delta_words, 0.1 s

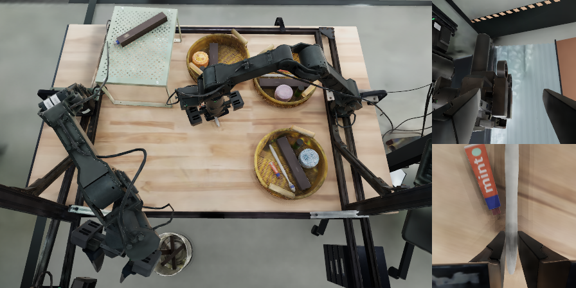R 0 825 403, 1 100 8, 93 -4 36, 10. L -233 636 -74, -31 60 -74, 93 2 -37, 56. Camera 854, 0 94 34, 100 0 0

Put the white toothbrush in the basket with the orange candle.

R up 17 tipaway 0 close 10 L right 0 open 1
